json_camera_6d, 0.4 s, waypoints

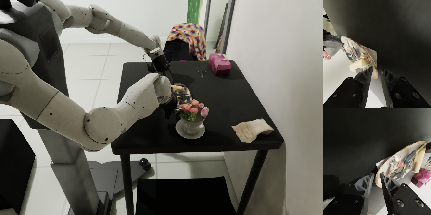R 70 14 1084, 35 37 86, 10 -93 36, 19. L 59 -136 1264, 46 89 0, -6 4 100, 16. Camera 721, 1 -77 -63
{"right": {"position": [0.070, 0.014, 1.084], "rotation": [-0.931, 0.046, 0.361, 0.096, -0.926, 0.365], "gripper": 0.019}, "left": {"position": [0.059, -0.136, 1.264], "rotation": [-0.884, 0.463, -0.070, -0.060, 0.036, 0.998], "gripper": 0.016}}

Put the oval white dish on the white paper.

{"right": {"position": [0.065, 0.005, 1.068], "rotation": [-0.932, 0.046, 0.359, 0.095, -0.926, 0.365], "gripper": 0.024}, "left": {"position": [0.051, -0.156, 1.261], "rotation": [-0.878, 0.474, -0.068, -0.055, 0.041, 0.998], "gripper": 0.022}}
